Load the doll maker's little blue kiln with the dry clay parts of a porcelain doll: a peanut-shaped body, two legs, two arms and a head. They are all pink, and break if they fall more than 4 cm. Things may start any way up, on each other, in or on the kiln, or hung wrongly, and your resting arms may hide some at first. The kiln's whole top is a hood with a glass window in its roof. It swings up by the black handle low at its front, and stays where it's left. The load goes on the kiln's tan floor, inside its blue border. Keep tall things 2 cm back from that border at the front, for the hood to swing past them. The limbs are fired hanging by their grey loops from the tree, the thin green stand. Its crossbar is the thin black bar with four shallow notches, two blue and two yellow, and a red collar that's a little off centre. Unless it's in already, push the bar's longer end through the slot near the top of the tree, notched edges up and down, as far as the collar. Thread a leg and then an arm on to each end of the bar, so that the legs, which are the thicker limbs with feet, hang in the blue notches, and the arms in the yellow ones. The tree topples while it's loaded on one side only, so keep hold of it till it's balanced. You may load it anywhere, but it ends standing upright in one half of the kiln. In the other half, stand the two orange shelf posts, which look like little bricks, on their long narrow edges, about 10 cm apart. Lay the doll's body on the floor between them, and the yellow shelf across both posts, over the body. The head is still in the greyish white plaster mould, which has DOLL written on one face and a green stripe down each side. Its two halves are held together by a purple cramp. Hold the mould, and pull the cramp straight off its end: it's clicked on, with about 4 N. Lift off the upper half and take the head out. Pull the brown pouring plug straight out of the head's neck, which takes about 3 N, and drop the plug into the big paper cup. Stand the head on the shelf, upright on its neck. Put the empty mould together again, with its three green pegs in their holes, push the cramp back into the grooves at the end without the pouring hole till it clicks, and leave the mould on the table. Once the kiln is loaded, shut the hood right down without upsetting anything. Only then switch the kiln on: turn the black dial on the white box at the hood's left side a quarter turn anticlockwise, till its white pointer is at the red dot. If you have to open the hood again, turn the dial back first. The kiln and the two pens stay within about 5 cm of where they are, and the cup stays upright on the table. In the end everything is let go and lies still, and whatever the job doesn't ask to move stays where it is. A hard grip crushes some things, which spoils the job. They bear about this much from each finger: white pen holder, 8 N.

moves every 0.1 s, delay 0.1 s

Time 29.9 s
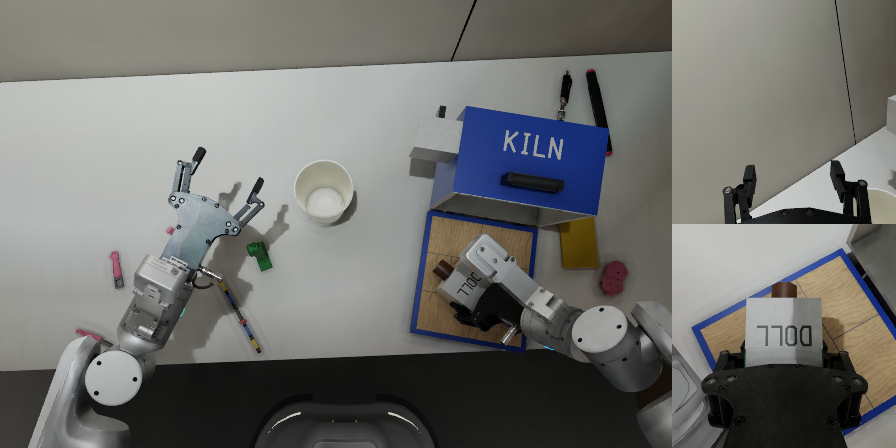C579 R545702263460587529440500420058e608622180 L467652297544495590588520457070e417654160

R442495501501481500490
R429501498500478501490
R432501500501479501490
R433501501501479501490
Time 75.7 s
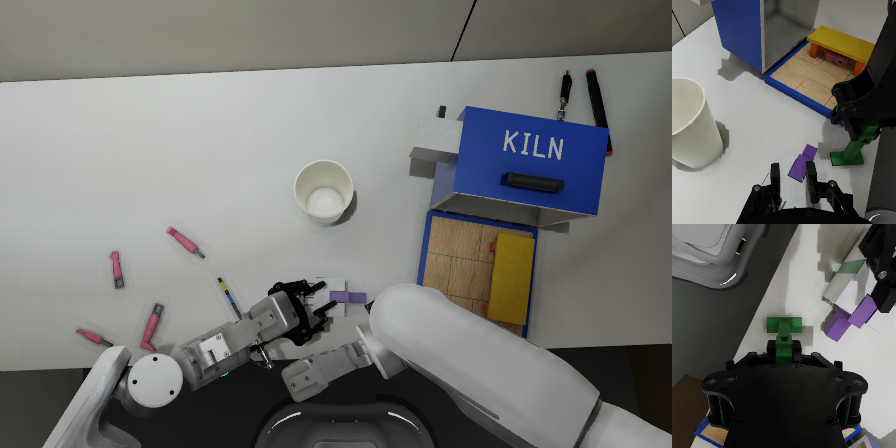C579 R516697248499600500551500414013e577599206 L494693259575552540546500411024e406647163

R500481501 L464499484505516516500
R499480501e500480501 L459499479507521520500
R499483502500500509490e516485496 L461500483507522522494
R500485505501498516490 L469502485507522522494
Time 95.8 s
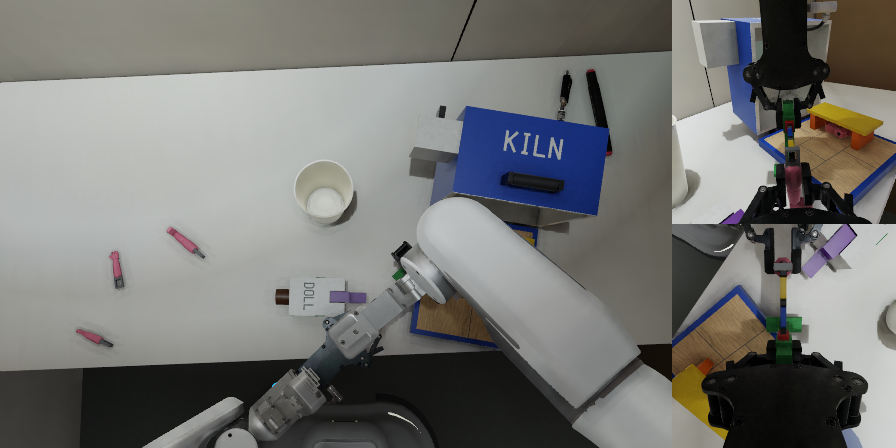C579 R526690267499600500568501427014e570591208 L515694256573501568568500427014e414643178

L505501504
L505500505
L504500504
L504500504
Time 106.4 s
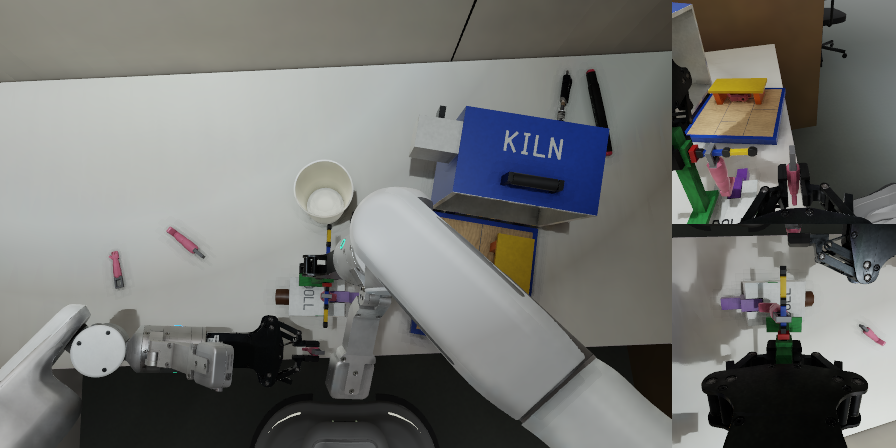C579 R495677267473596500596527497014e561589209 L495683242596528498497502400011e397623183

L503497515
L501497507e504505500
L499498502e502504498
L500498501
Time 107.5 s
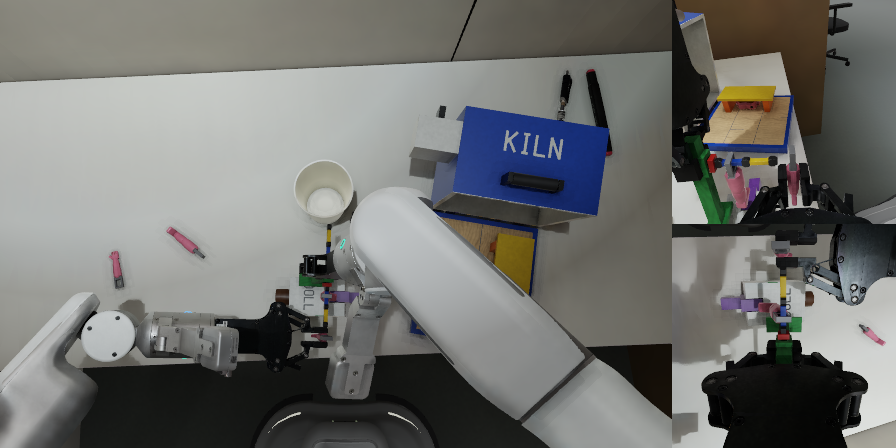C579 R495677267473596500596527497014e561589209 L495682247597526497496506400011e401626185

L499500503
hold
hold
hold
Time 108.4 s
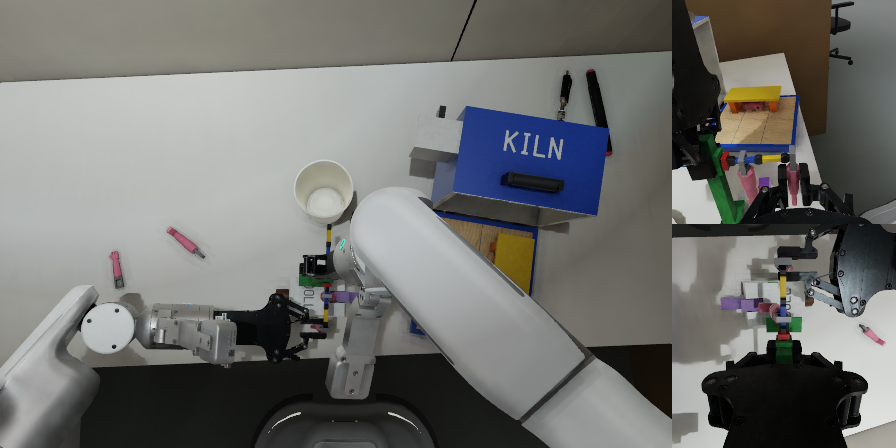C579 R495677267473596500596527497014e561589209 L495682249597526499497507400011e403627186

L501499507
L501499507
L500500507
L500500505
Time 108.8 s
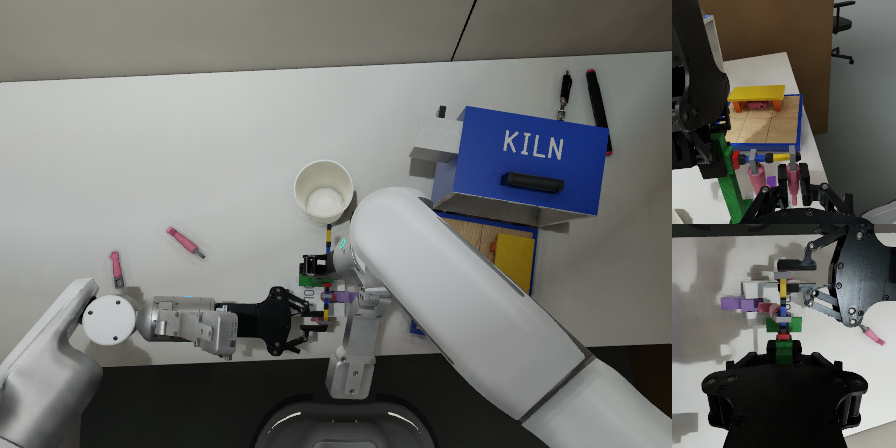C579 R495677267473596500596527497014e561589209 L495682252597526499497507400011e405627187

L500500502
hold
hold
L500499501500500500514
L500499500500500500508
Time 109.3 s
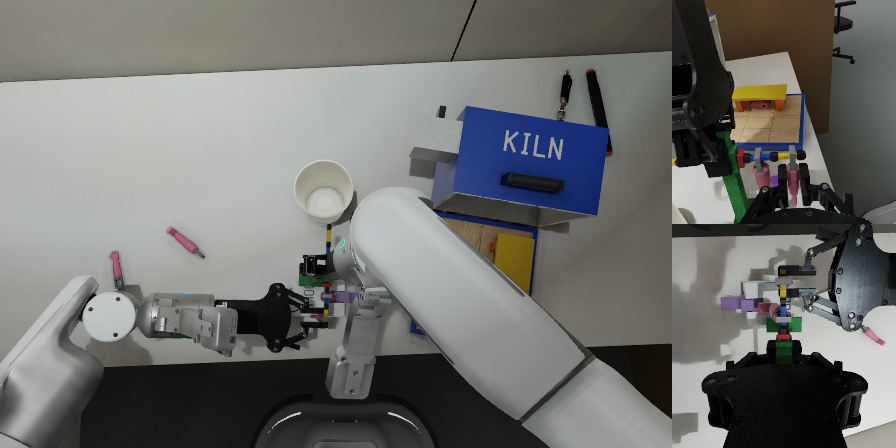C579 R495677267473596500596527497014e561589209 L495682253597526499497507400012e406627188

L500500500500500500506
hold
hold
hold
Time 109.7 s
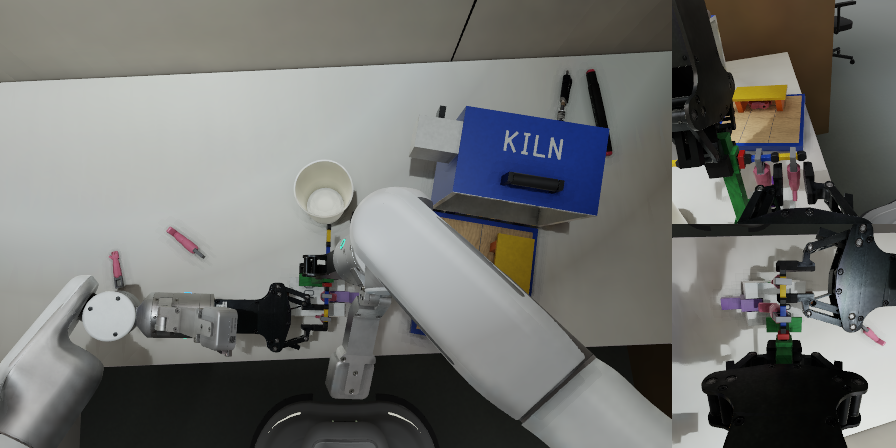C579 R495677267473596500596527497014e561589209 L495682253597526499497507400019e405627188

L488497500
L476494501
R509496497500494498490 L463498508504502510500
R517492494501487496490 L458503514507504519500
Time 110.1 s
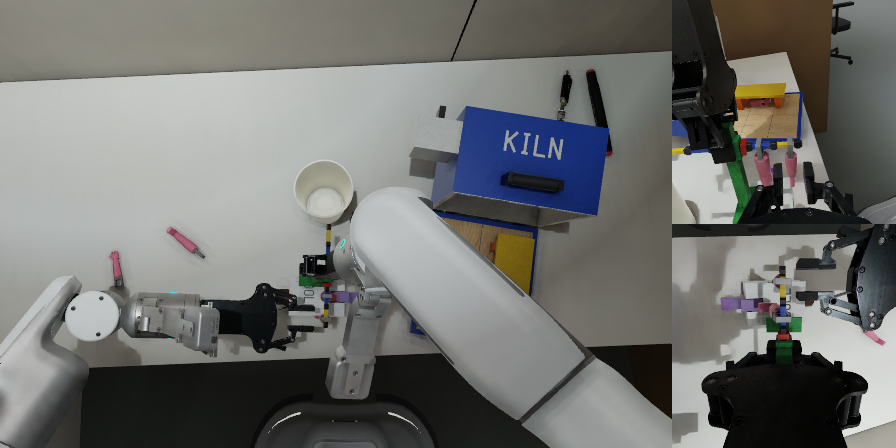C579 R496677266474597499597526501014e562588209 L486682253595531497495509401019e403624188

R524491493503482494490 L463506518509505524500
R528492491503480493490 L470512518509506527500
R529498490502480493490 L474512519509507528500
R528503490502479494490e518501498 L475511520510507528500
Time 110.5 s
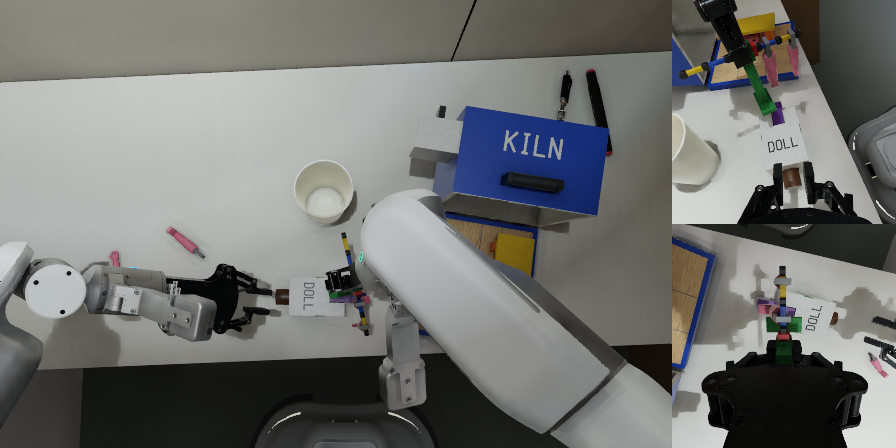C579 R508675263485599497594515529014e566586208 L471687260576565496481516403019e401614192

R527511489502479494490e519508498 L476512520510507527500
R525518487501480495490 L475512519510507527500
R524526486501481495490 L474513519510507528500
R522530487501482495490 L475512518509507528500
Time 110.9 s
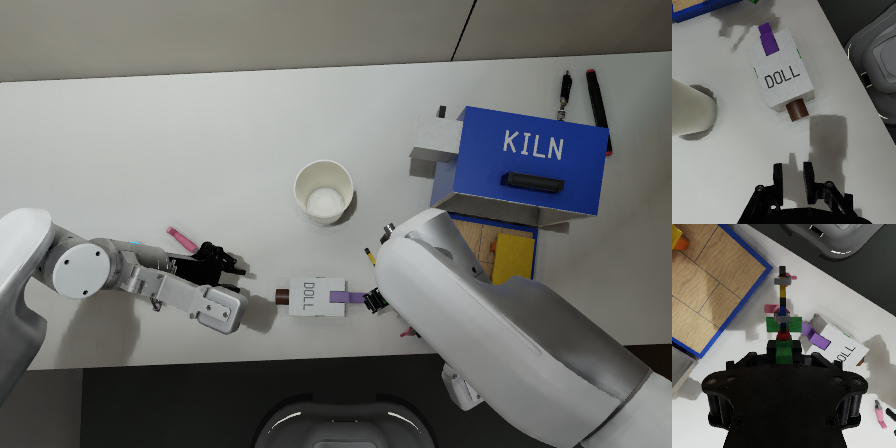C579 R519681260495600499582505557014e573589208 L459693268542591501464518408019e404606197

R518526488500486496490 L476512518509507528500
R514521490500490497490 L475513518509507528500
R508511494499495498490e496490501 L475513518509507528500
R501504496e490483502 L474514518509507528500
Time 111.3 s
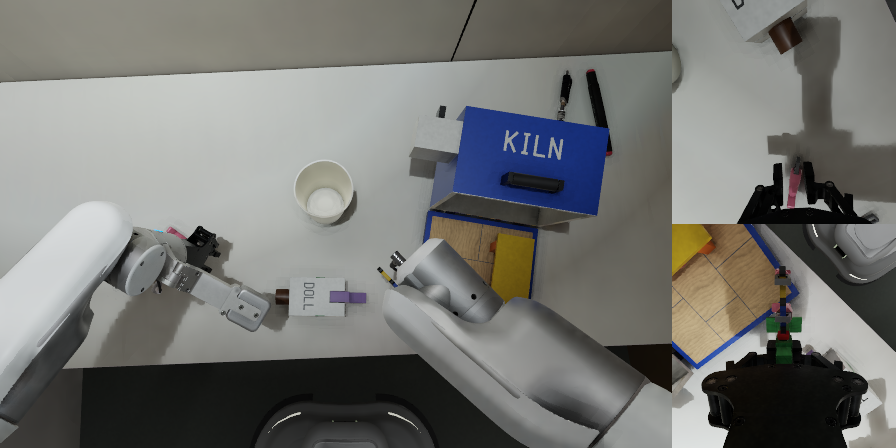C579 R525690256499600498573502569014e575591207 L448699276502599512449511415019e412602203

R502498503 L475513517509507527500
R502498502 L476513516508506526500
Re493487500 L483509512506505519500
Re491484501 L487508506504503513500
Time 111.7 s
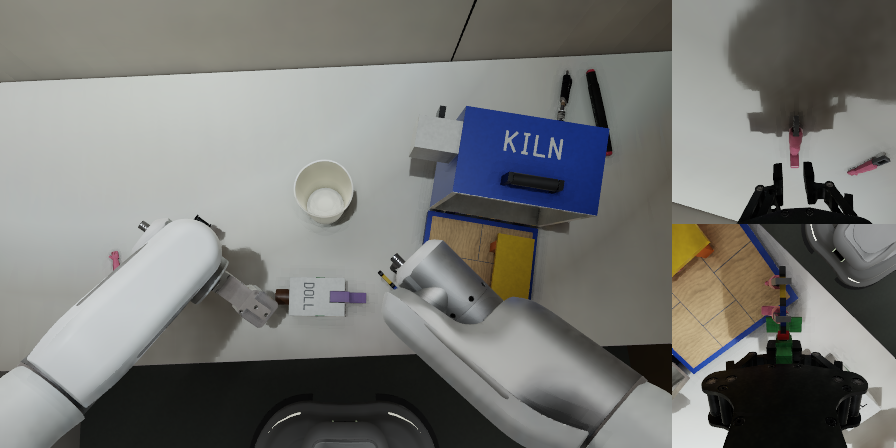C579 R525690257499600498573502569014e573587207 L439703283470592524439501420019e422602207

R502499501 L492505503502501507500
L498503500e506498502
Le503496501
L498499501
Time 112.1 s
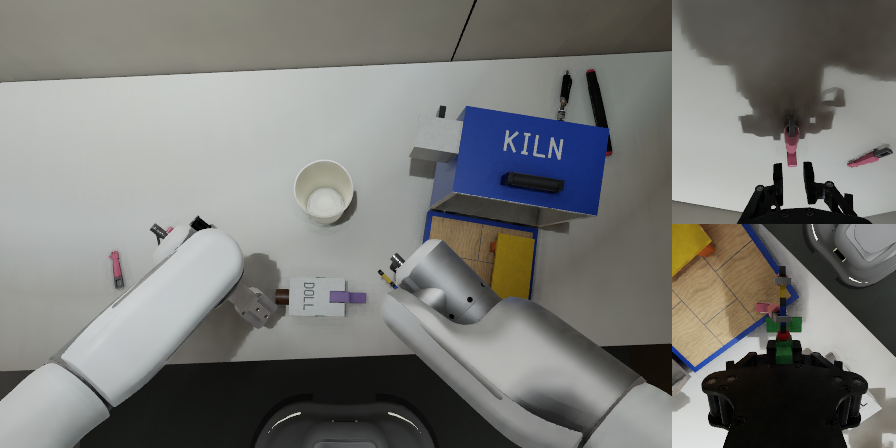C579 R525690257500600499572501569014e571585208 L437705283464590526439499421019e425603208

hold
hold
hold
hold
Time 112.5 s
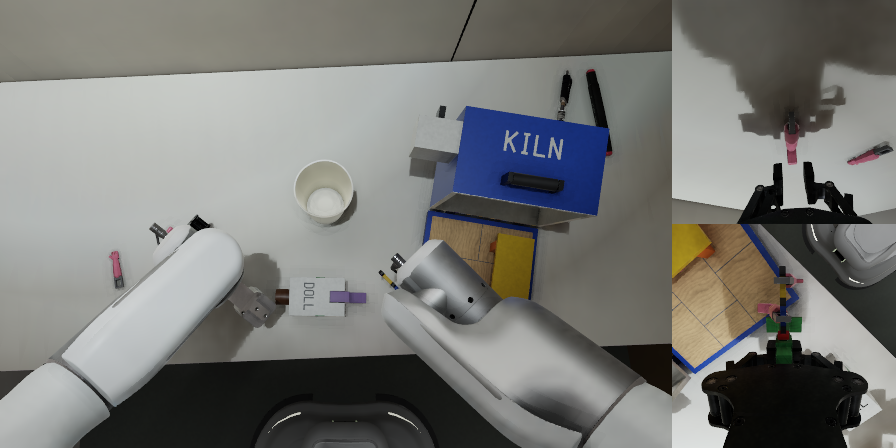C579 R525690257500600499572501569014e571584208 L437705284464590526439499421019e425603208

hold
hold
hold
hold
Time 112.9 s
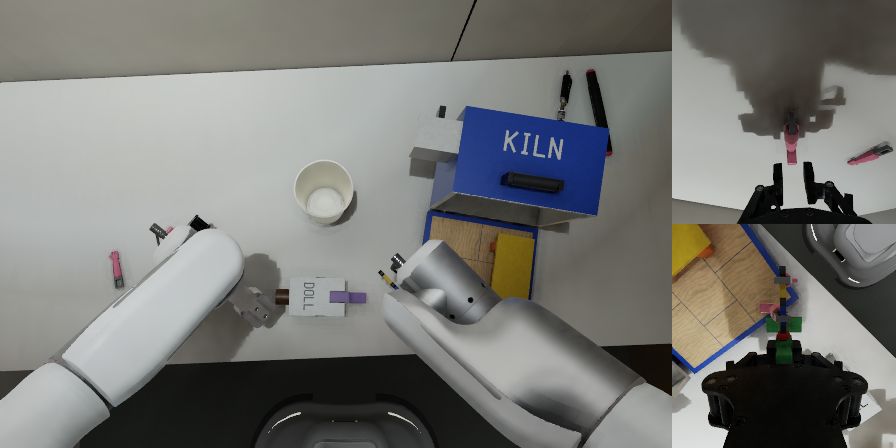C579 R525690257500600499572501569014e571584208 L437705284464590526439499421019e425603208

hold
hold
hold
hold
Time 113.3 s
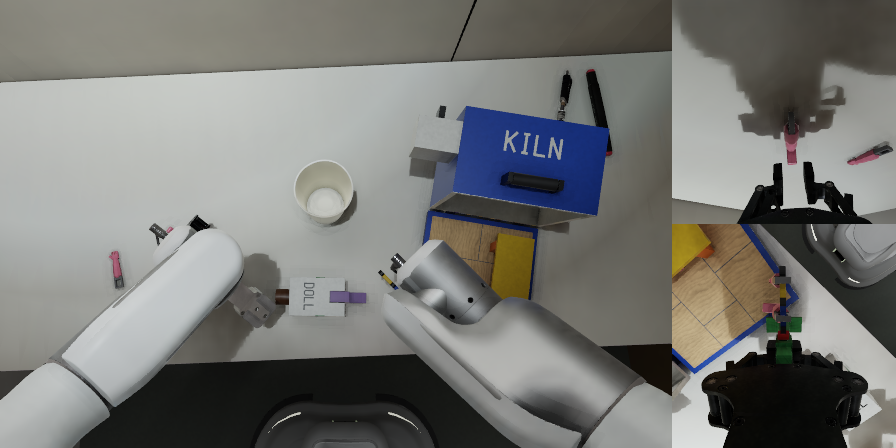C579 R525690257500600499572501569014e571584208 L437705284464590526439499421019e425603208

hold
hold
hold
hold
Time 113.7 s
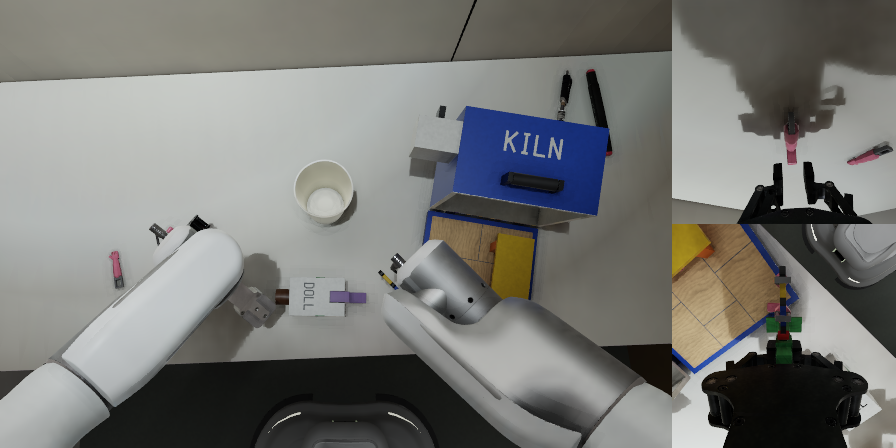C579 R525690257500600499572501569014e571584208 L437705284464590526439499421019e425603208

hold
hold
hold
hold
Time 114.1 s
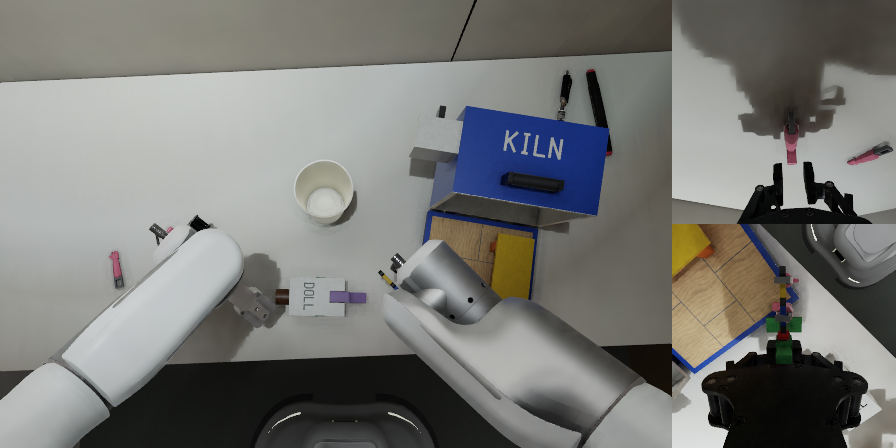C579 R525690257500600499572501569014e571584208 L437705284464590526439499421019e425603208

hold
hold
hold
hold
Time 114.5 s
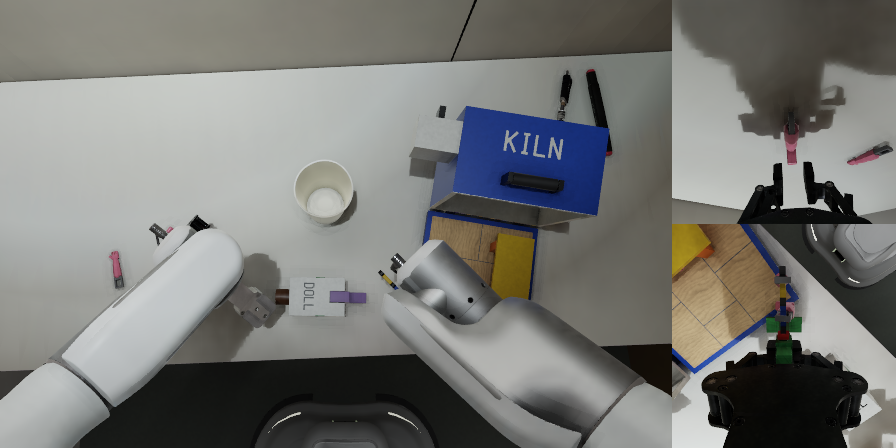C579 R525690257500600499572501569014e571584208 L437705284464590526439499421019e425603208

hold
hold
hold
hold
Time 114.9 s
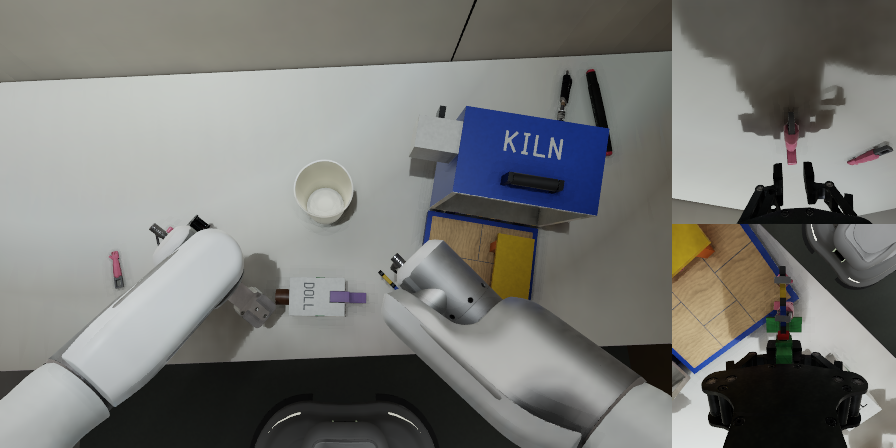C579 R525690257500600499572501569014e571584208 L437705284464590526439499421019e425603208

hold
hold
hold
hold
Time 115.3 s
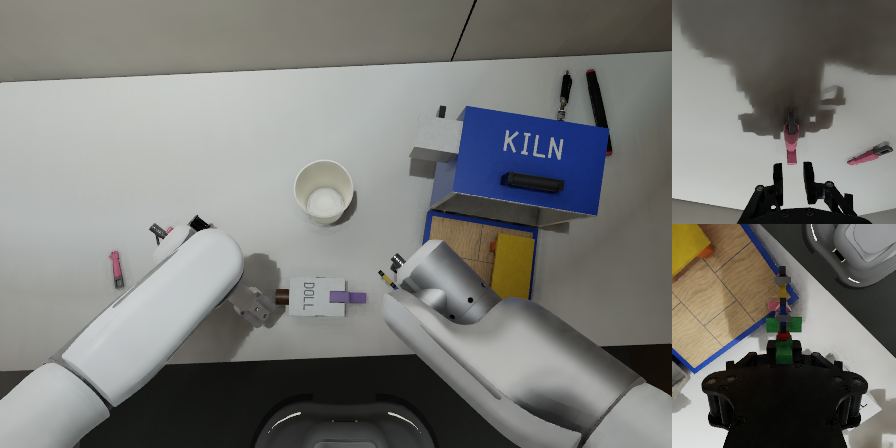C579 R525690257500600499572501569014e571584208 L437705284464590526439499421019e425603208

hold
hold
hold
L497506502
L495512504
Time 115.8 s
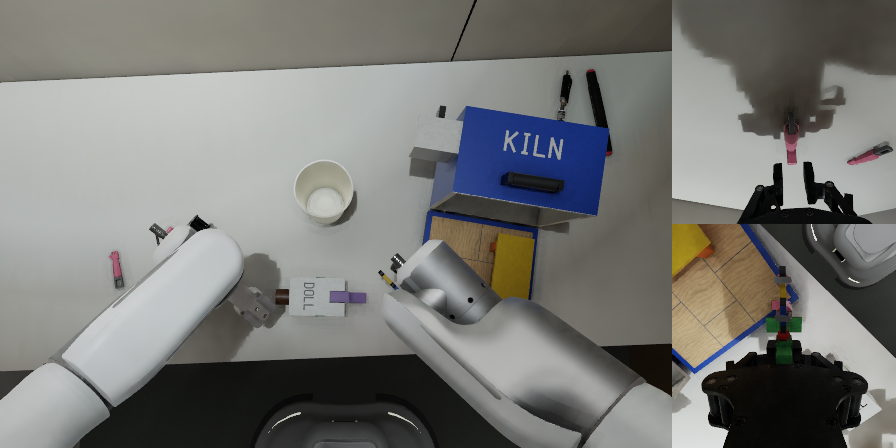C579 R525690257500600499572501569014e571584208 L436705284464589527439499421019e426604208

L492520504
L491525505
L492521503
L494515501500501500500
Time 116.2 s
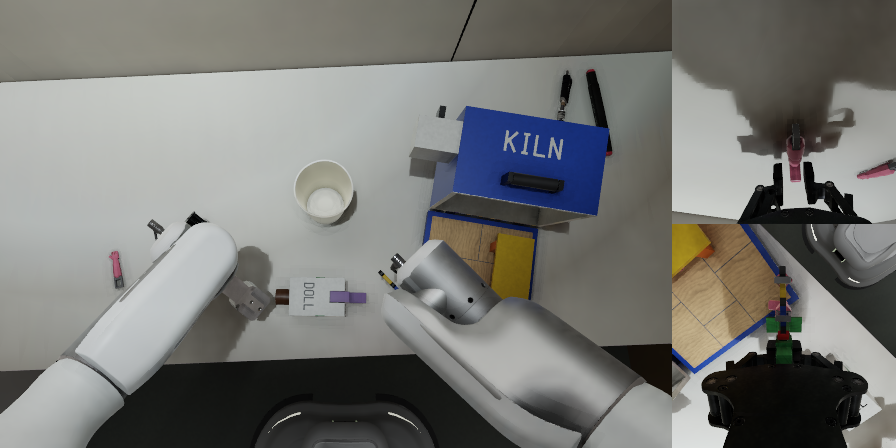C579 R525690257500600499572501569014e571584208 L433713286464590526439499421019e429609207

L497507501500501500481
L498503499500500500481
L500501500500500500489
L501501499499500500489
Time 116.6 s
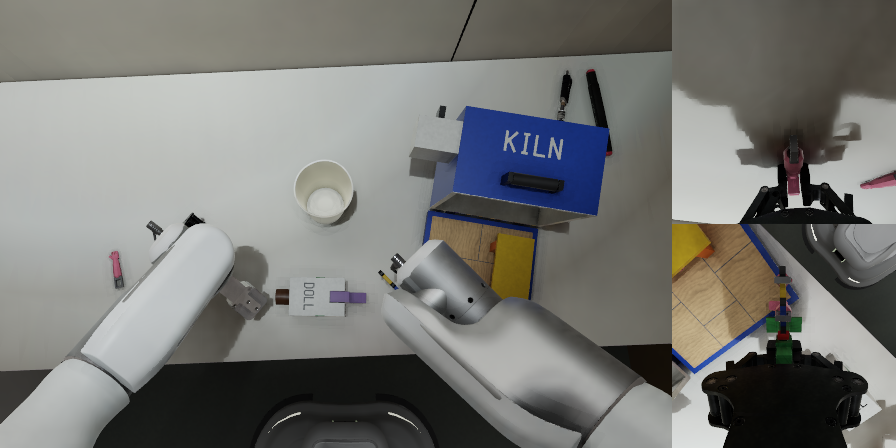C579 R525690257500600499572501569014e571584208 L432714287465590527438500421012e430610207

L501501499499500500489
L506487498500498497490
L510474498501496494490
L525470499502490485490
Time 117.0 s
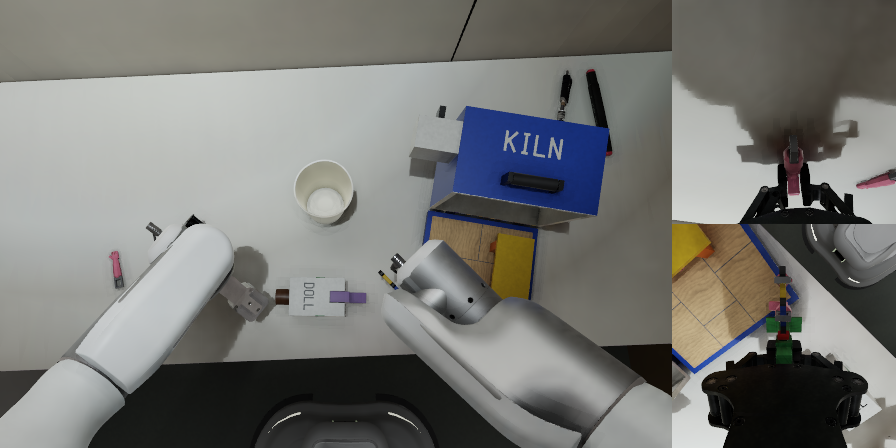C579 R525690257500600499572501569014e571584208 L434710286467591526441502419012e426608207

L539475496502485477490
L544478495503483474490
L544479495504483473490
L544480494503483474490
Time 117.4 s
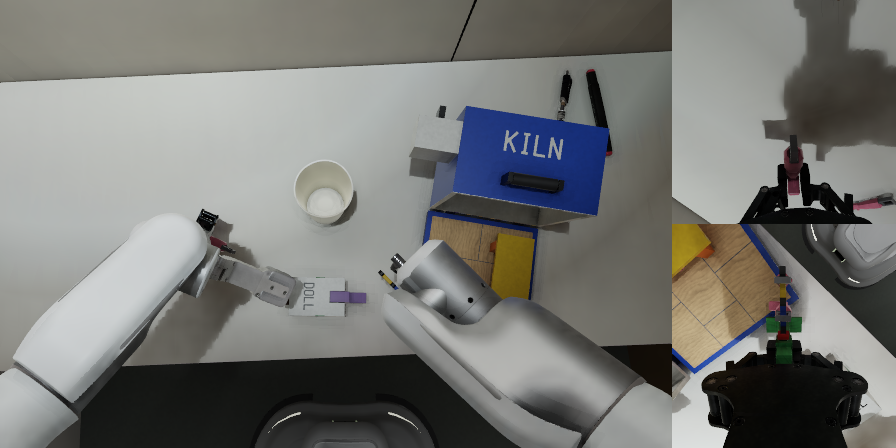C579 R525690257500600499572501569014e571584208 L451701284495596526467523408012e417604204

L544483493502483474490
L545488493502483473490
L543492492502483474490
L542497491502483474490
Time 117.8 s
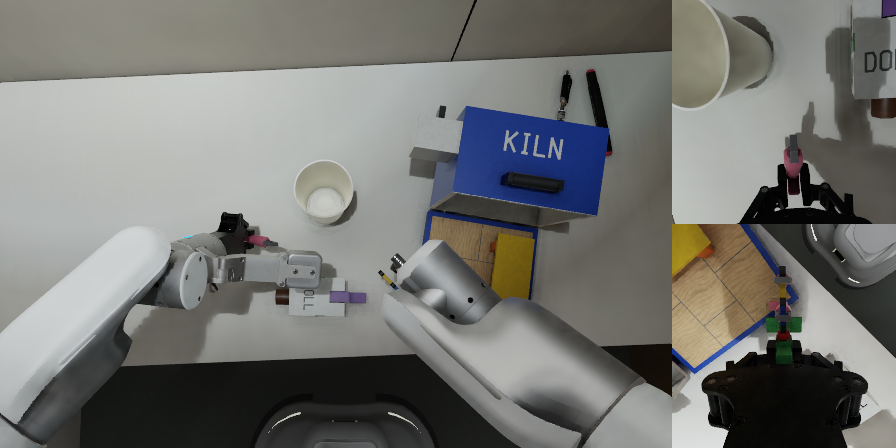C579 R525690257500600499572501569014e571584208 L470695282524591533503533406012e409610199

L543499490502483474490
L542504490502483474490
L544507490502483474490e502547473
L543510489501483473490e508549471
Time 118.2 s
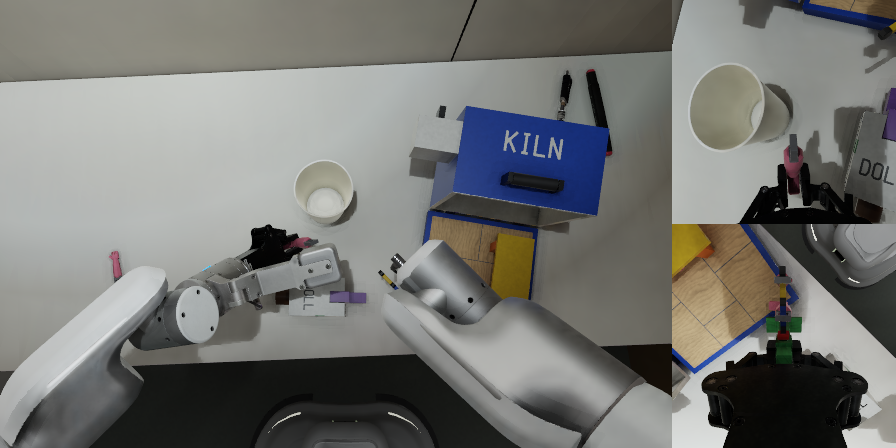C579 R525690257500600499572501569014e571584208 L487695280546576547539531413012e407624190

L545511488501483472490
L543511488501484475490
L544511486501485476490
L534508484501491485490
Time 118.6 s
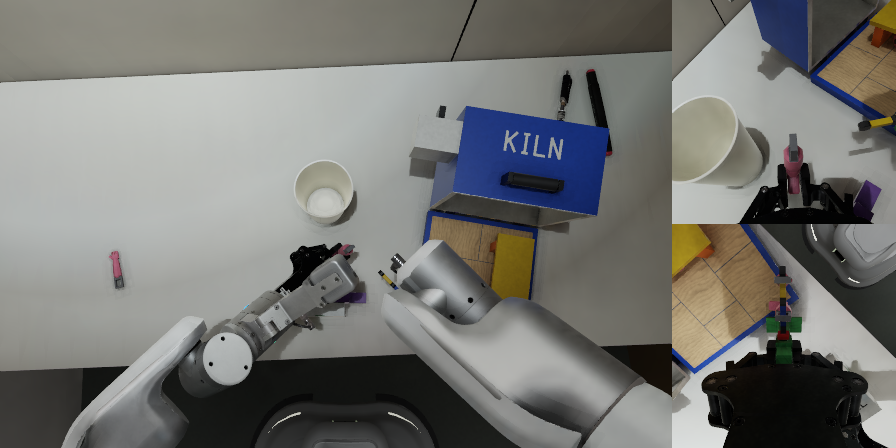C579 R525690257500600499572501569014e571584208 L505697276558553562567514427012e412640180

L523507481499496494490
L511500491
L505499497
hold
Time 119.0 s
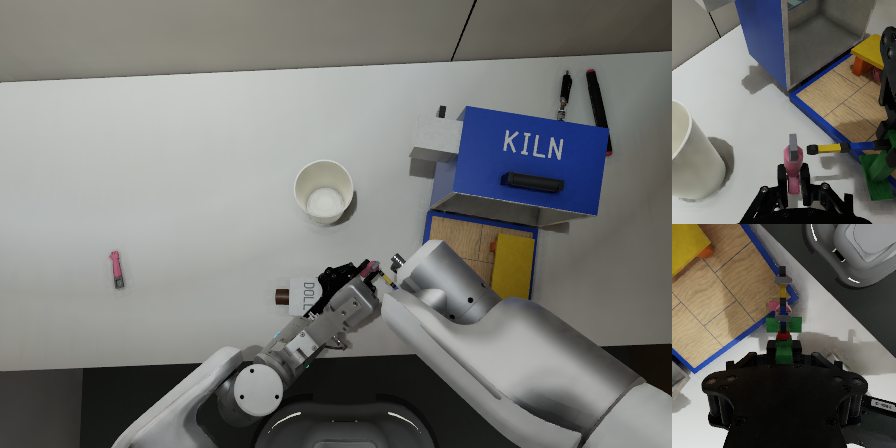C579 R525690257500600499572501569014e571584208 L511699272558550564570510429012e416646176

hold
L503503499498502497490
L505507496496505494490
L502505498497503496490
hold
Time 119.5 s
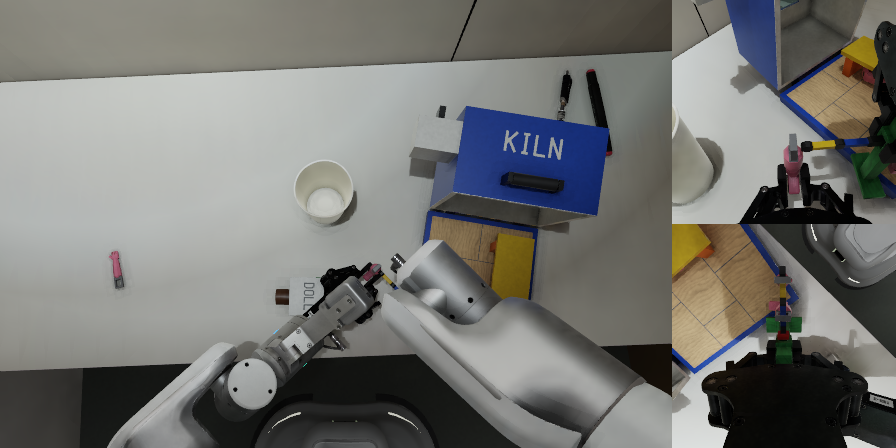C579 R525690257500600499572501569014e571584208 L512701270563550559567503426012e416646176

hold
L501498501
L501498501
hold
hold
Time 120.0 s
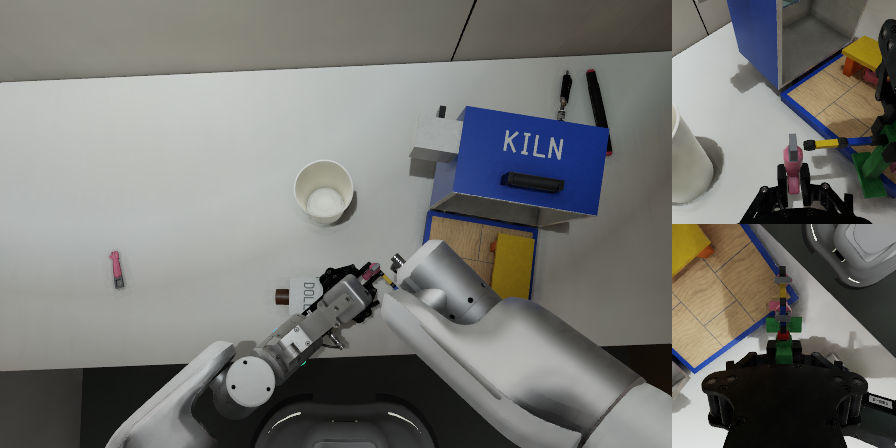C579 R525690257500600499572501569014e571584208 L512701271563549560567503426012e416646176

hold
L502500498
L504500496
L505501495
L504502495
L504502495
L503502495
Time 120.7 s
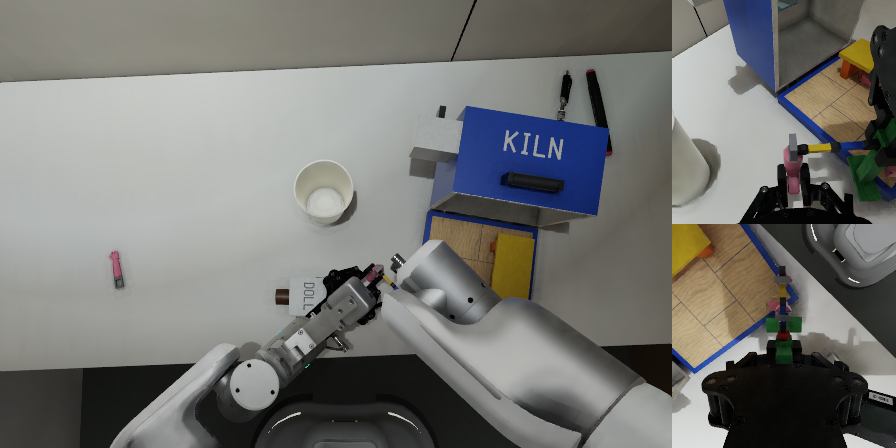C579 R525690257500600499572501569014e571584208 L514700270563549560568503426012e417646176

L503502496
L502501497
L502501497
L502501497
L502501497
L502501497
L501501498
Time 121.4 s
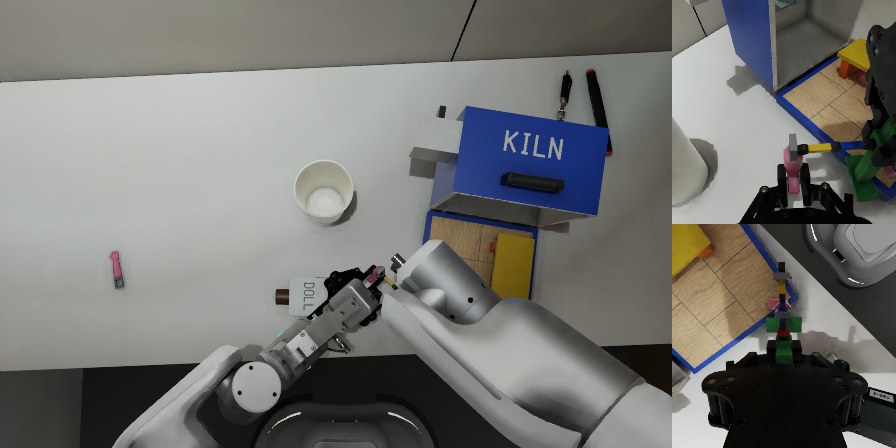C579 R525690257500600499572501569014e571584208 L514700269563549560567503426012e417646176

hold
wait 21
L498500502
L496500504
L496499504
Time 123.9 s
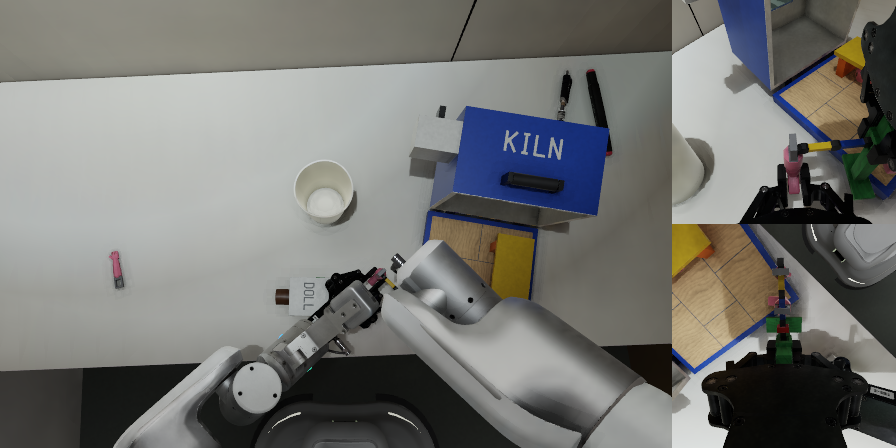C579 R525690257500600499572501569014e571584208 L514701269564550559567503426012e417646176

L498498504
L499498503
L499498502
L500498502
L499498502
L499498502
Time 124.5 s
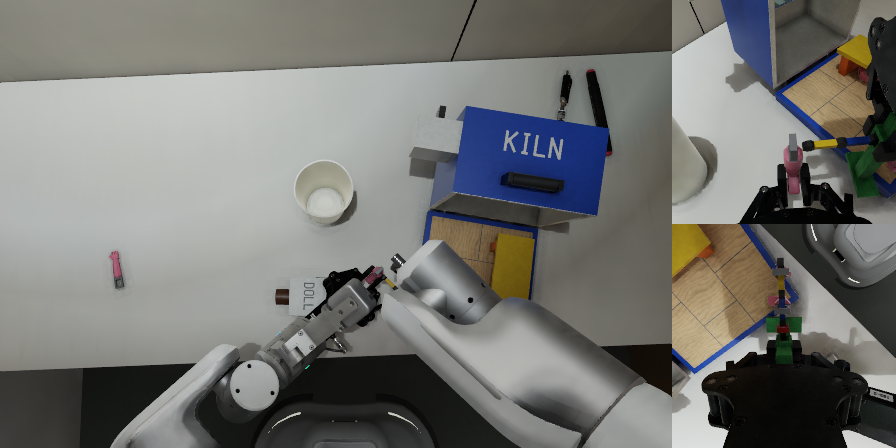C579 R525690257500600499572501569014e571584208 L513701270563550559567503426012e416646176

hold
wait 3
L500499499501499500490
L499499498502497501490
L500501497
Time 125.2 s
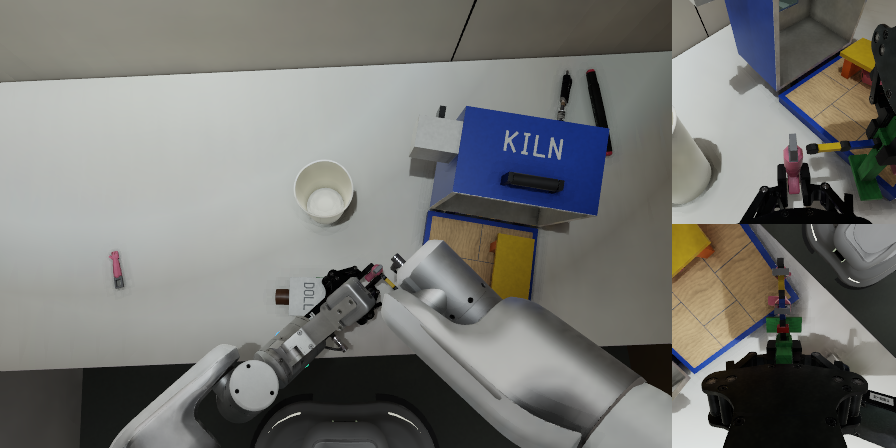C579 R525690257500600499572501569014e571584208 L513700270562549562569505428012e416646176

L501502497
hold
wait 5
L502500497
L504500495
